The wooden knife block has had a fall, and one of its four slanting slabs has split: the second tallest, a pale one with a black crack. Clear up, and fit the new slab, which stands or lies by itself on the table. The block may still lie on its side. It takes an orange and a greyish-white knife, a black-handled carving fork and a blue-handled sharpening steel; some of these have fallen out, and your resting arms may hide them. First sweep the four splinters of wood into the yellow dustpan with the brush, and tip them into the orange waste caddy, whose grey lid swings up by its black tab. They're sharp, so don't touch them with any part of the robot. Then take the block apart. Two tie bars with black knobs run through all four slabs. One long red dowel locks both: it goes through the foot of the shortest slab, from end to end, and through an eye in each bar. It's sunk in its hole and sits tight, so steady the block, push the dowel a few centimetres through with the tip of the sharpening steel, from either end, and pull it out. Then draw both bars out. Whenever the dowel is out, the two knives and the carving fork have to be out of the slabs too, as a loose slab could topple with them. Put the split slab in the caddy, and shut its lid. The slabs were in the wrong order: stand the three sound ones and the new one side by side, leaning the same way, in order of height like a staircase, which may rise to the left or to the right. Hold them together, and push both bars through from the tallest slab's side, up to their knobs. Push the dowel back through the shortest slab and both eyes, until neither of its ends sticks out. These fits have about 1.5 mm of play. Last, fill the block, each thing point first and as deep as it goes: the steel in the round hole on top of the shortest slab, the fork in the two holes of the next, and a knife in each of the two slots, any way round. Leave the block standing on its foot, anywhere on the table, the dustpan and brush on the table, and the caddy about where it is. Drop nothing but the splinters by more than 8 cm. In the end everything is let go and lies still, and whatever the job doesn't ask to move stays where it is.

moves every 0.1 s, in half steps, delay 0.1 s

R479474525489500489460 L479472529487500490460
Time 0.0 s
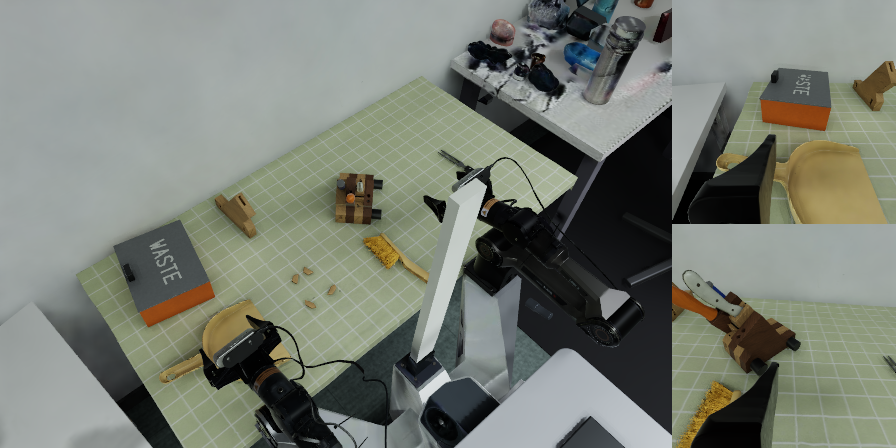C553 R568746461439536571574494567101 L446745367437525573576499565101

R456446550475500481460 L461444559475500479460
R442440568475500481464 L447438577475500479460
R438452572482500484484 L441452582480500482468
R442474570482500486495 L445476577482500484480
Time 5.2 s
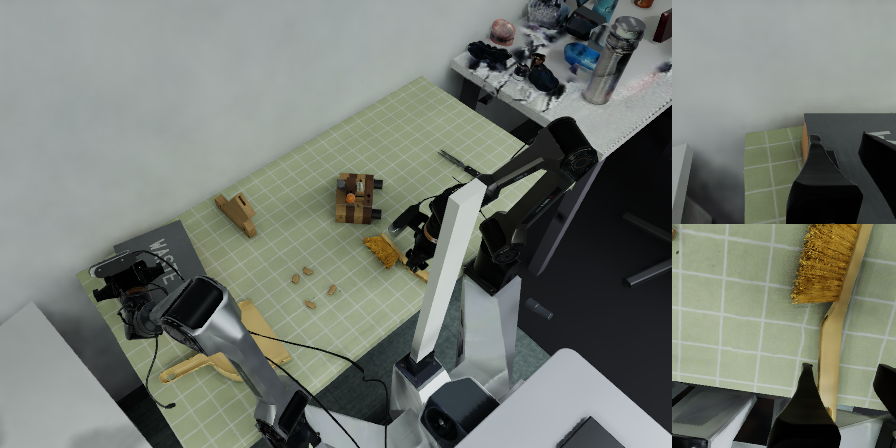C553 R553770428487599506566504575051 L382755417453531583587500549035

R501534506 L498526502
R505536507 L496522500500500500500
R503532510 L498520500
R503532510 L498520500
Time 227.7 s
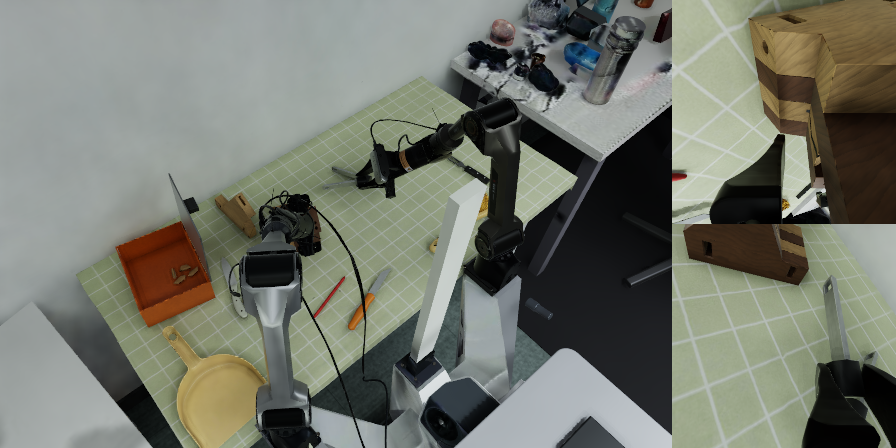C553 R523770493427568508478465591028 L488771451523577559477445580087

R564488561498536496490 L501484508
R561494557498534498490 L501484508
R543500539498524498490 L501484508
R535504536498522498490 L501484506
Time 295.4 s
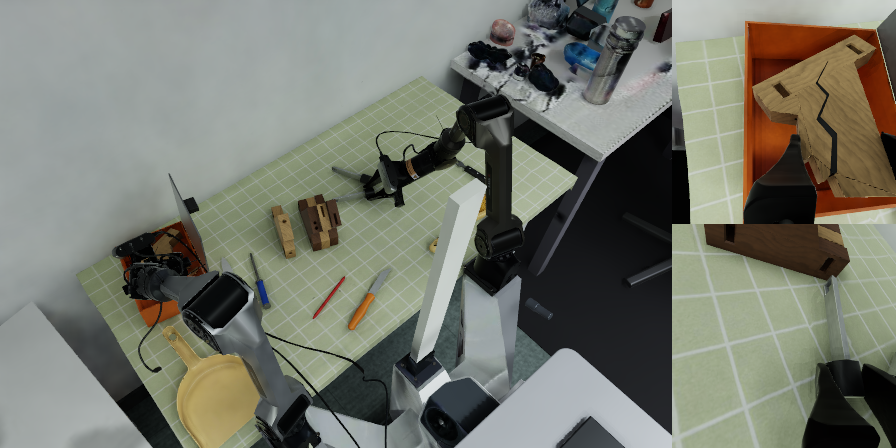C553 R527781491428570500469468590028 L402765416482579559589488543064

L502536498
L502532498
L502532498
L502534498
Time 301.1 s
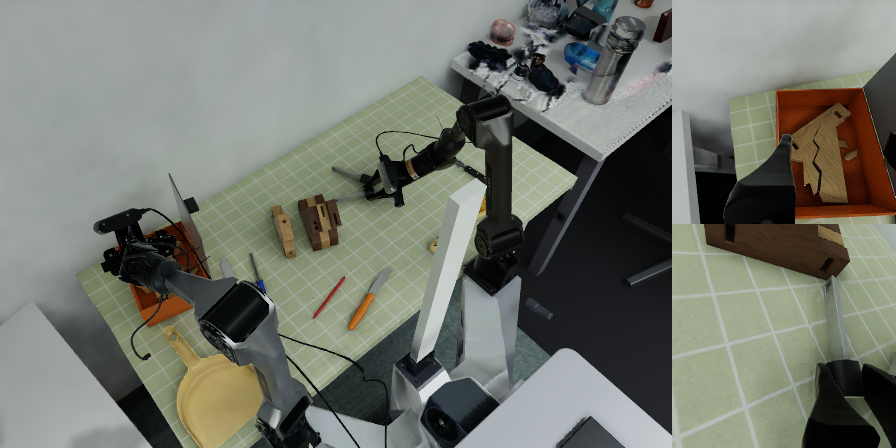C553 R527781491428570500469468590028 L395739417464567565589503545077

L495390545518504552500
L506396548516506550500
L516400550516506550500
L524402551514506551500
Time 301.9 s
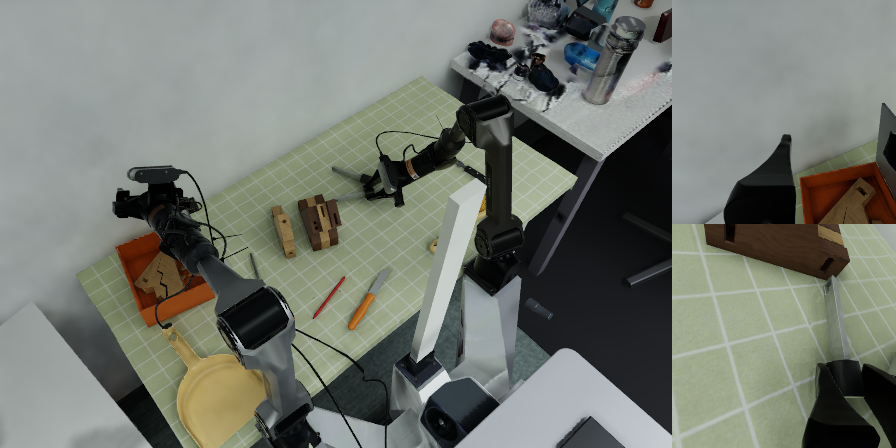C553 R527781491428570500469468590028 L401712435444531577580543541077

L542448527505502540500
L545456523505498538500
L555462525501498542500
L545468519500498534500
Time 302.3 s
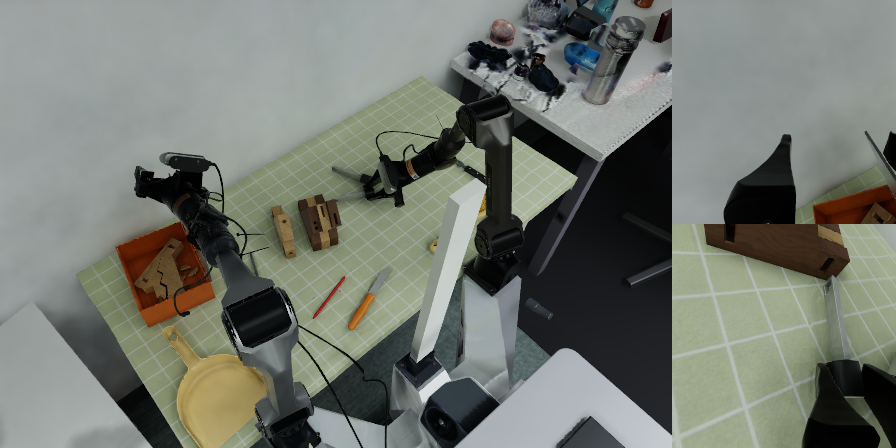C553 R527781491428570500469468590028 L410706442441517579569560539077

L546480515496498535500
L550492514494496537500
L556504511489494544500
L556514511485494546500
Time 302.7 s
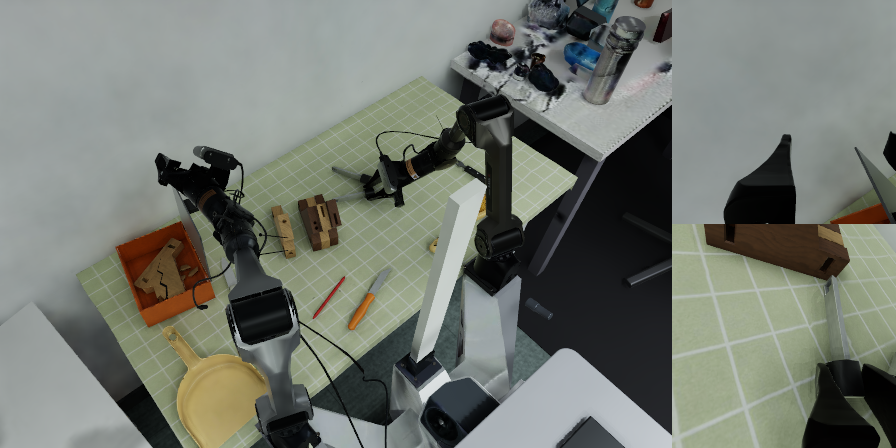C553 R527781491428570500469468590028 L422703446439505579553577536077

L545526505481492545500
L538530499479492545500
L530538494477492543500
L525542491477494543500
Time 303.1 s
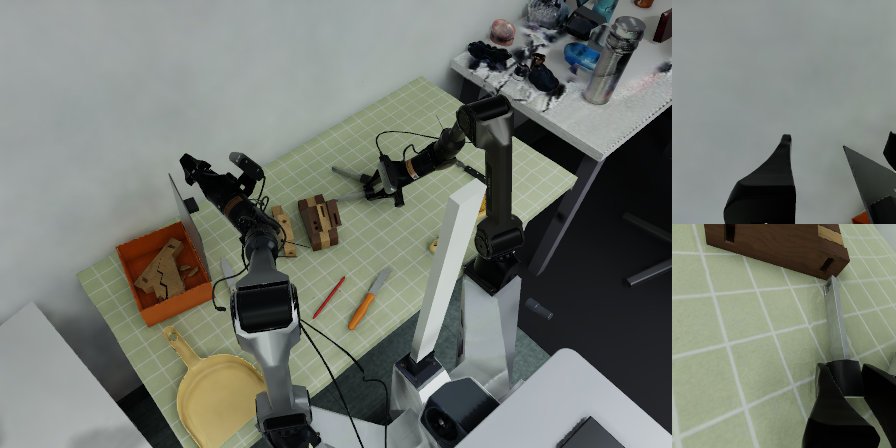C553 R527781491428570500469468590028 L430708447437500577534590528077

L517550490473496544500
L511552491475498541500
L505536493482500530500
L502530496485500522500
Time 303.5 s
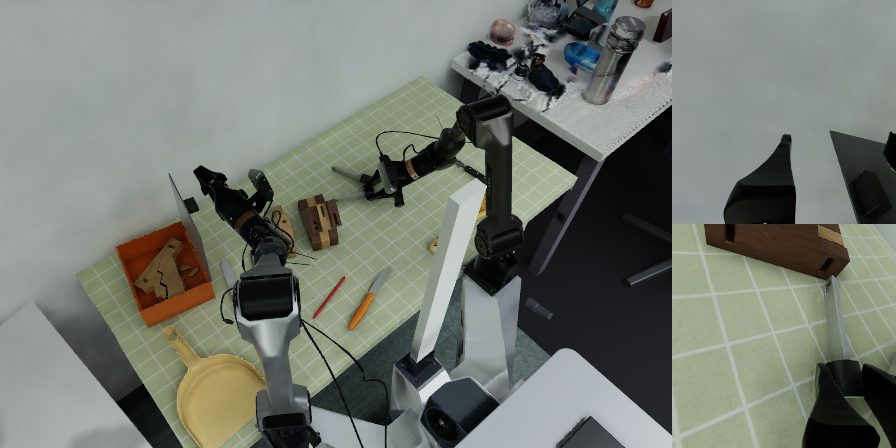C553 R527781491428570500469468590028 L433717446436498577514598514077

L498524496488500516500
L495524495490500513500
L493522495491500511500
L493518495493500509500
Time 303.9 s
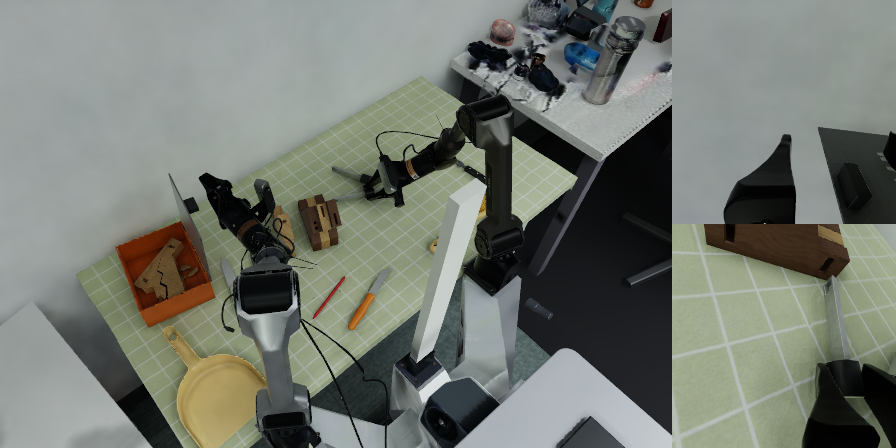C553 R527781491428570500469468590028 L434722446437499578506600507077

L491514495493500509500
L491512495493500509500
L489512495493498509500
L489512495495498507500
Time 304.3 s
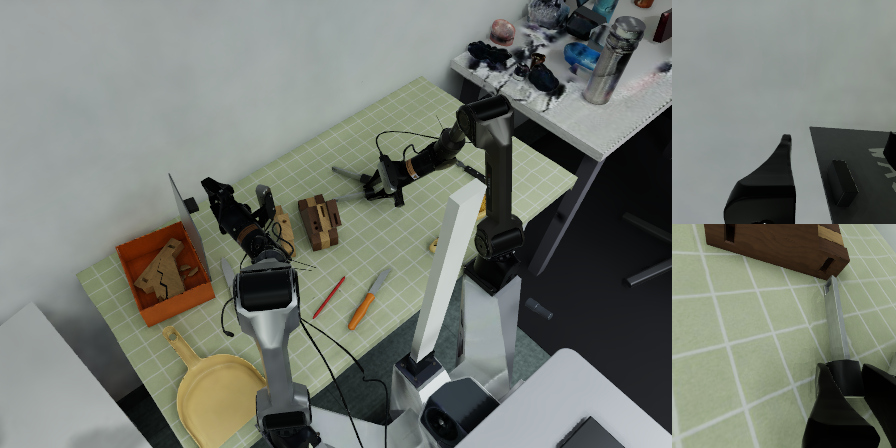C553 R527781491428570500469468590028 L434726445438500579503600502077

L491508495497498506500
L492502497
L492498497
L492494497
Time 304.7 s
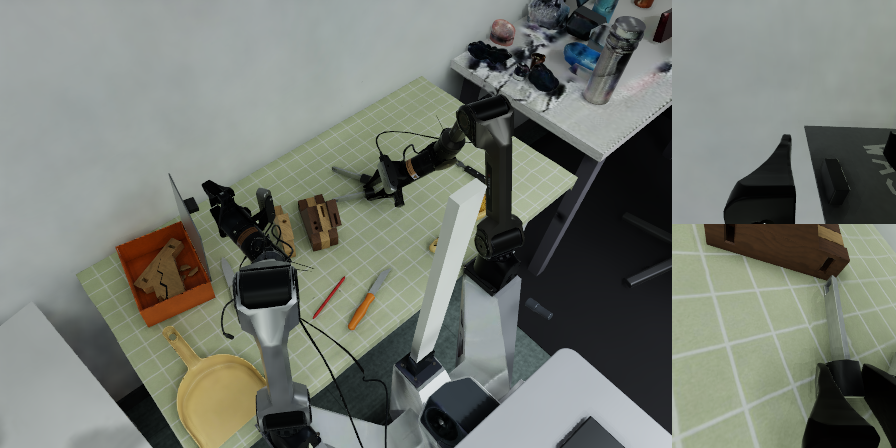C553 R527781491428570500469468590028 L434728445438501579502600500077

L492494497
L494496497
L494496497
L494494497
L494494499
L494494499
L494494497
L494496497
L494496499
L481496492502498502460
L470496486504498502460
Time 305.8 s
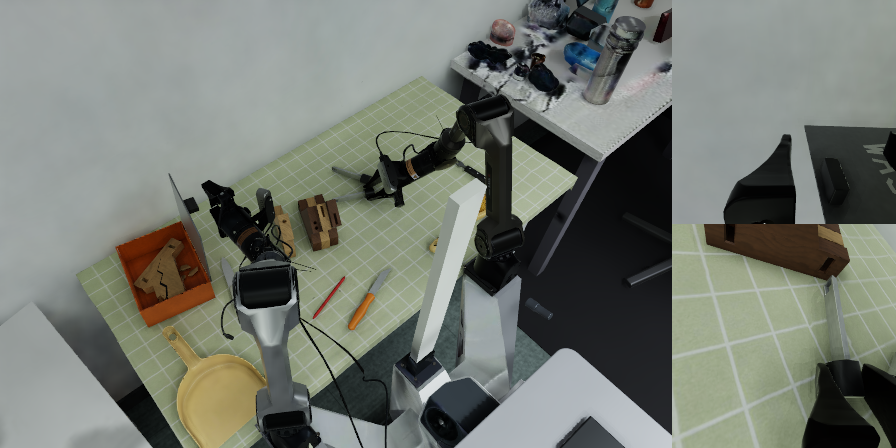C553 R527781491428570500469468590028 L434728445438501579501600500070

L472496485504498500471
L483494490504498500491
L489492495
L485494494
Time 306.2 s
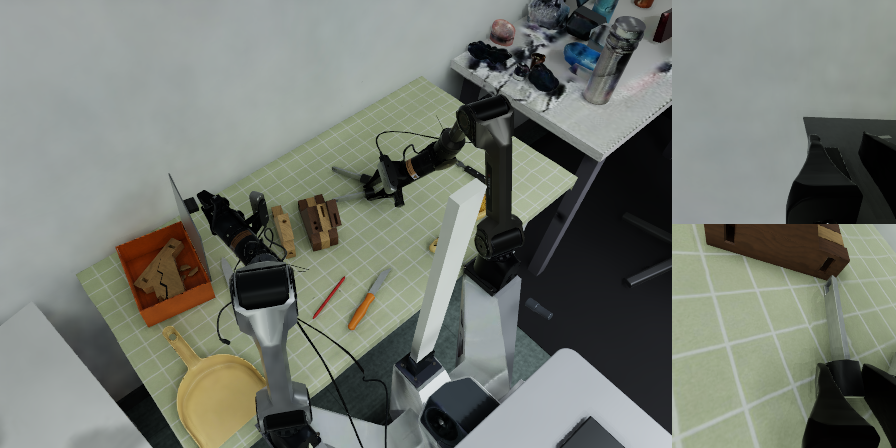C553 R527781491428570500469468590028 L431729443437501578501600500035

L479494491
L481494490
L480496488
L481496490
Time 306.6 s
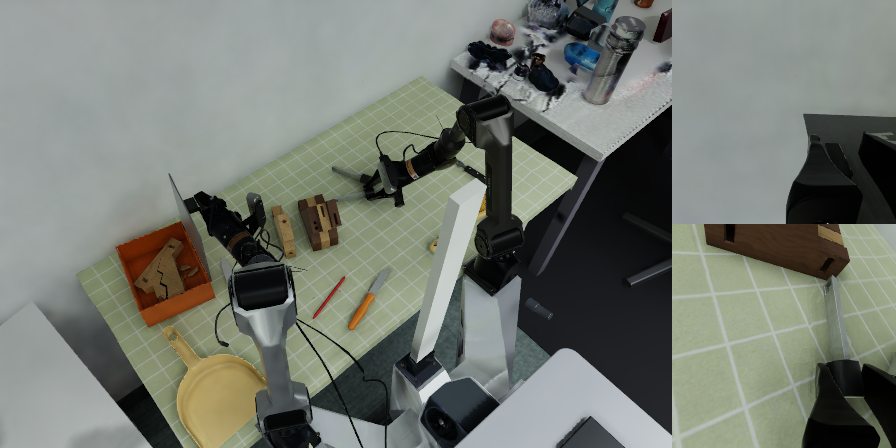C553 R527781491428570500469468590028 L429729443438501578501600500035

L480496488
L480496488
L480498488
L485494492
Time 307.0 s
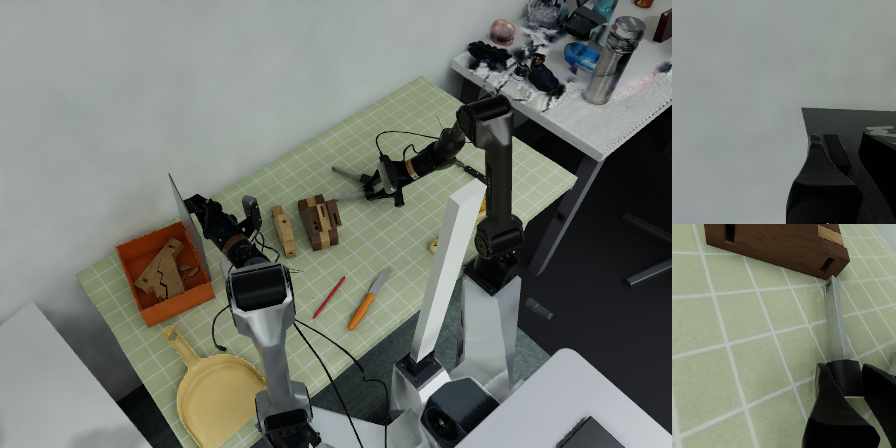C553 R527781491428570500469468590028 L426730441438501578502600500035

L489492495
L494492497
L494492497
L494492497
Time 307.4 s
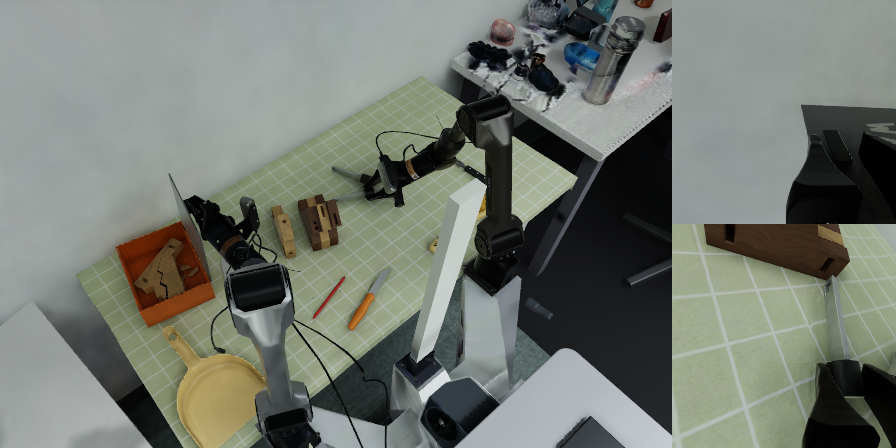C553 R527781491428570500469468590028 L426730441438501578502600500035

L494492497
L494492497
L494492497
L496492497
L498494498
L498494498
L498494498
L498494498
L500494500
L500494500
L500494500
L500494500
L500494500
L500494500
L500494500
L500494500500500502495
L500496500500500502495
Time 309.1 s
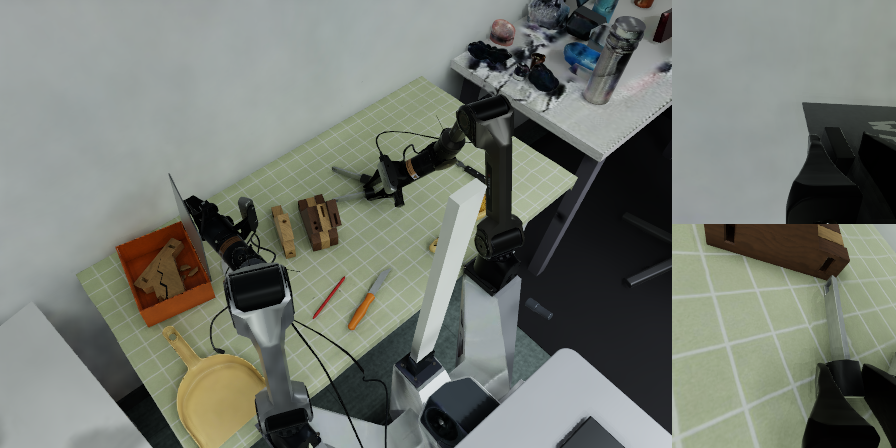C553 R527781491428570500469468590028 L425730441437500578502600501033

L500496500500500502492
L500496500500500502492
L500496500500500502492
L500498500500500500492
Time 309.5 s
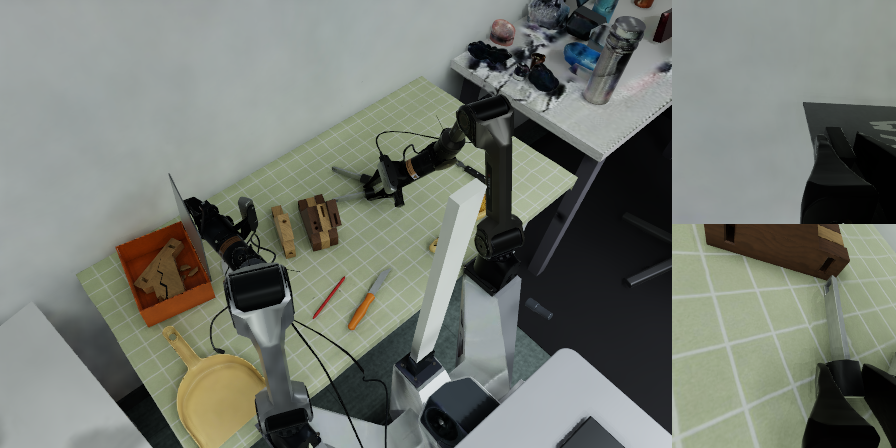C553 R527781491428570500469468590028 L425729441437500578501600501024

L500498500500500500492
L500498500500500500492
L500500500500500500493
L500502500498500500494
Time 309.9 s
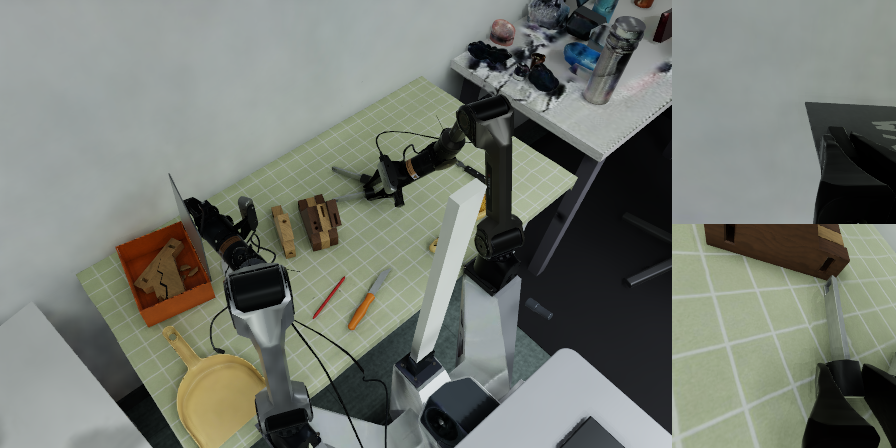C553 R527781491428570500469468590028 L425729440437499578501600502015

L500502500498500500495
L500502500498500500495
L500502500500500500506
hold
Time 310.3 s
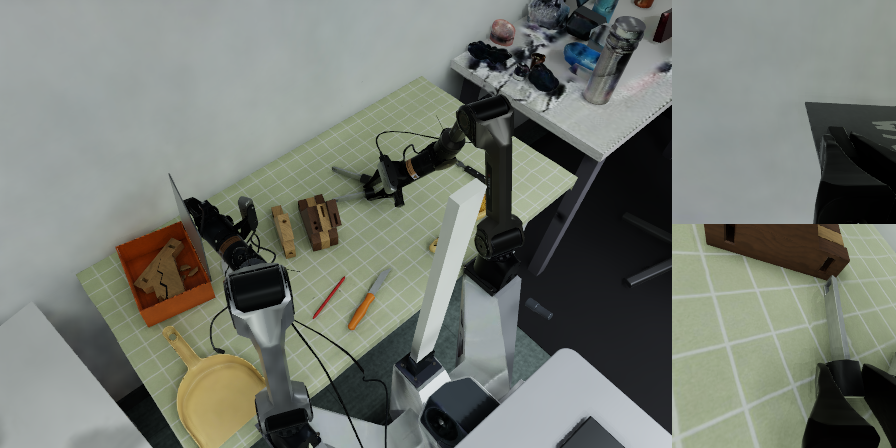C553 R527781491428570500469468590028 L425729440437499578501600501015

hold
hold
L481498490506502485500
L461498479514502470500
L446500470521502459500
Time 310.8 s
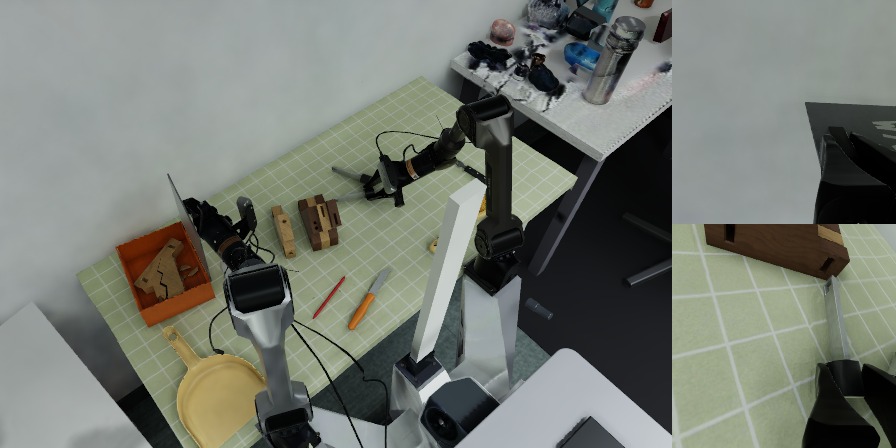C553 R527781491428570500469468590028 L423729440437500578504600503015

L440502467523502455500
L440508467522502453500
L440512467522502453500
L442518469524500453500
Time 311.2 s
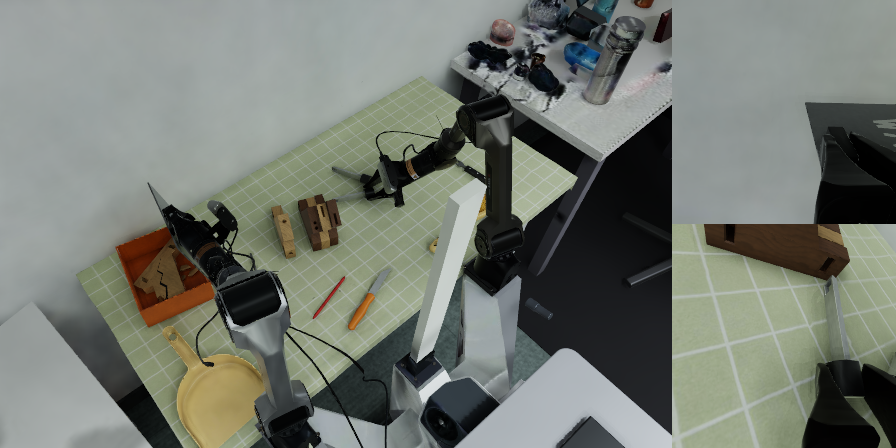C553 R527781491428570500469468590028 L413729434438505578527595515015

L442522471524500453500
L444526471522500451500
L444530473524498451500
L444536473524498451500
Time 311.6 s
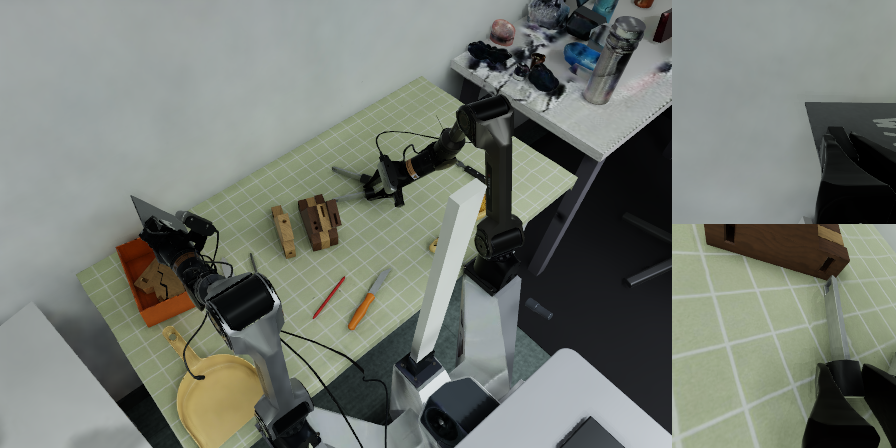C553 R527781491428570500469468590028 L402733428440512579552581528014

L446540474524498451500
L449544476524498451500
L451548478524498451500
L455552479524498451500
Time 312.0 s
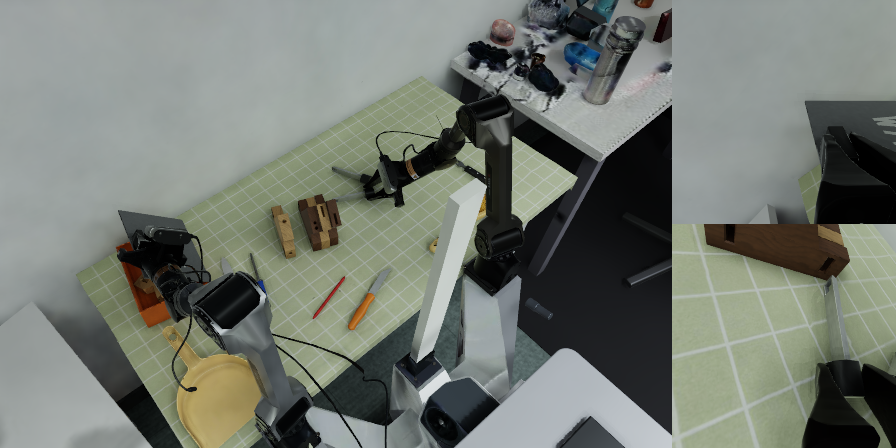C553 R527781491428570500469468590028 L394739423442517580568563536014

L457554481524498451500
L464558484524498451500
L466560486524498453500
L477540493516500468500
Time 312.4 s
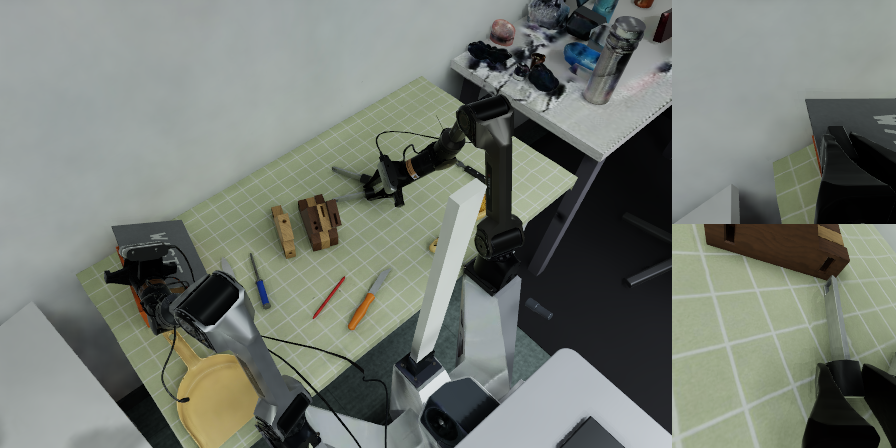C553 R527781491428570500469468590028 L387749420446522581581538544014

L481538494514500470500
L485538496515500472500
L485540496515500472500
L490528497510500481500
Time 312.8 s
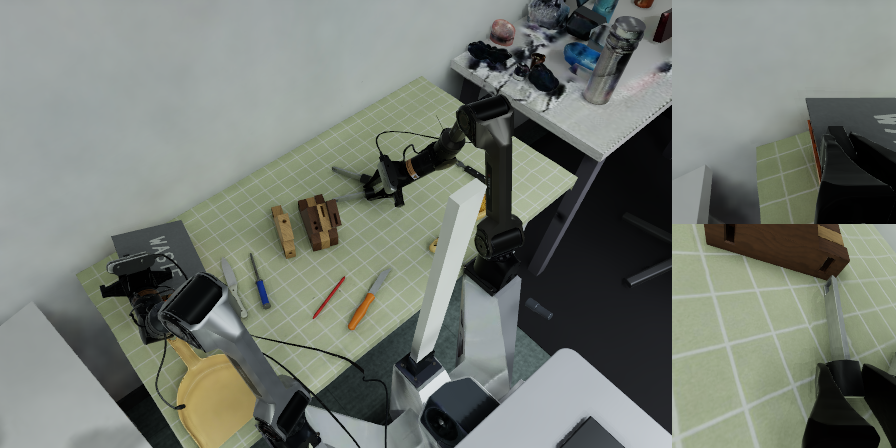C553 R527781491428570500469468590028 L384756418449524583586520547014

L492522499508500483500
L492522499508500485500
L492522499508500485500
L492522499508500485500
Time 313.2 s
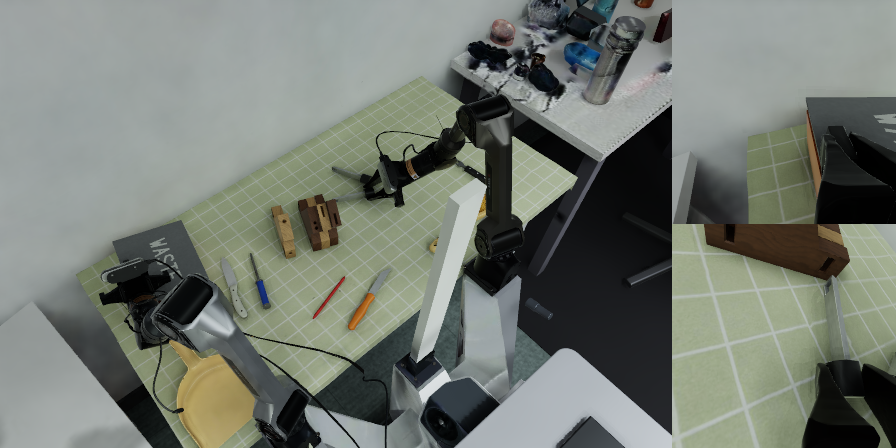C553 R527781491428570500469469590028 L383760418452525584587510548014

L494520501506500487500
L494520501506500487500
L494520501506500487500
L494514501505500491500
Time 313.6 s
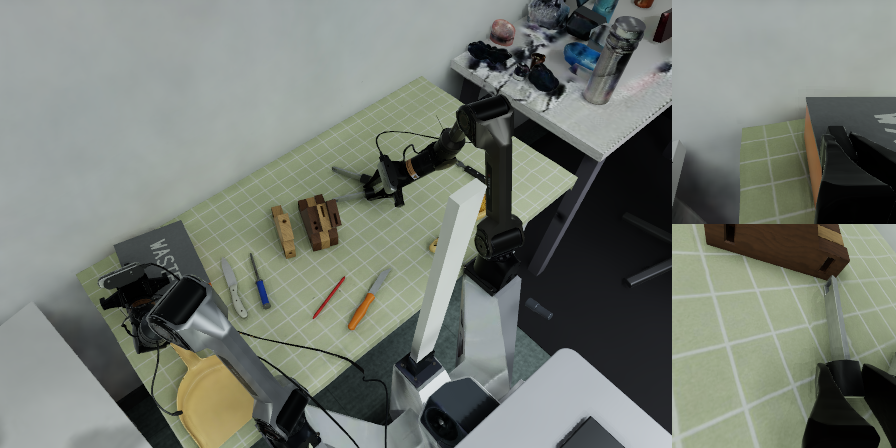C553 R527781491428570500469469590028 L382763417453526584588502548014

L494508501
L496504500
L496504500
L496504500
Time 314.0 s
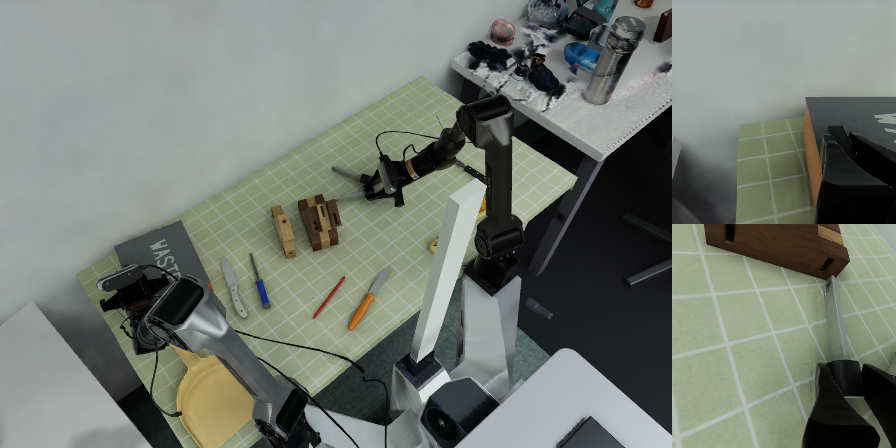C553 R527781491428570500469469590028 L382764417454526585588500548014

L496504500
L496506500
L496504500
L496504500
L496504500
L496504500
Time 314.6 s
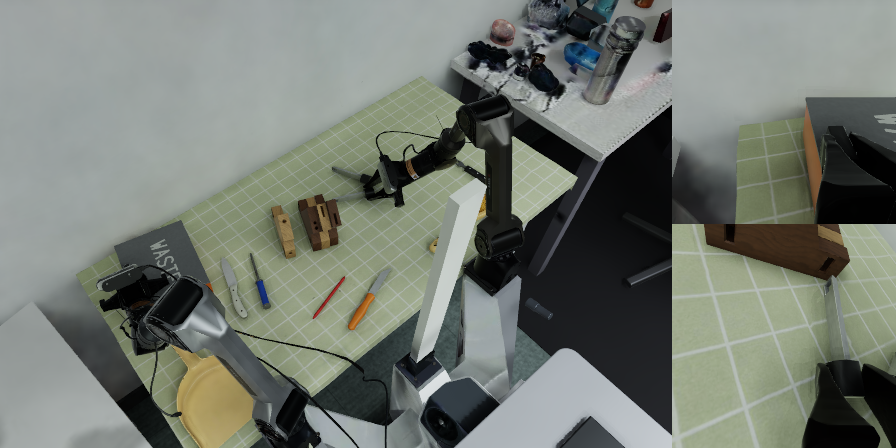C553 R527781491428570500469469590028 L382764417454526585588500547014

L496504500
L498504500
L498504500
L498504500
L498504500
L498504500500498498521
L498504498500498498521
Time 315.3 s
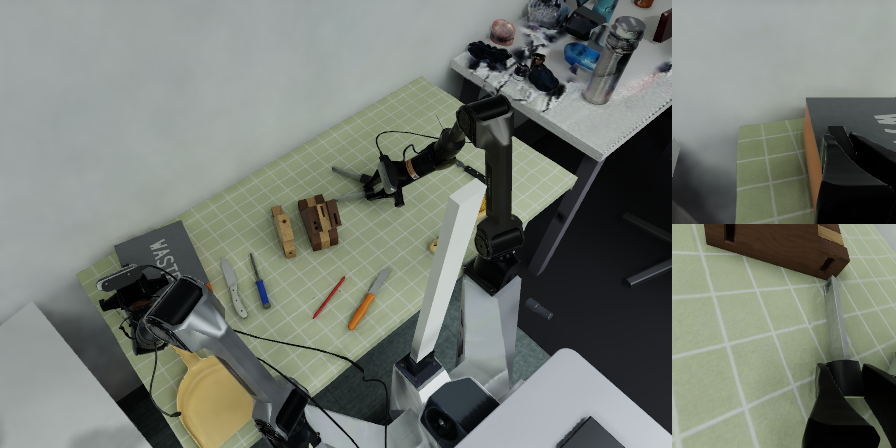C553 R527781491428570500469469590028 L382764418454525585588499547022

L500504498500498498512
hold
hold
hold
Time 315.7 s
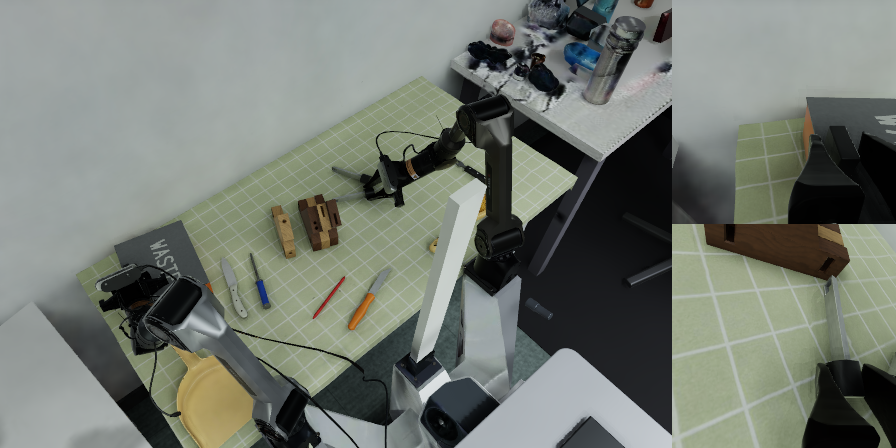C553 R527781491428570500469469590028 L382764418454525585588498548034

hold
hold
hold
hold
hold
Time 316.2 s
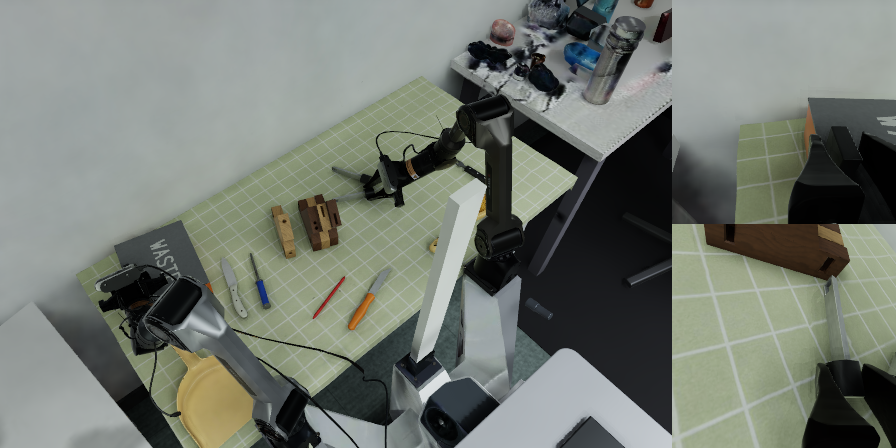C553 R527781491428570500469469590028 L381764417454525585587497548034

hold
hold
hold
hold
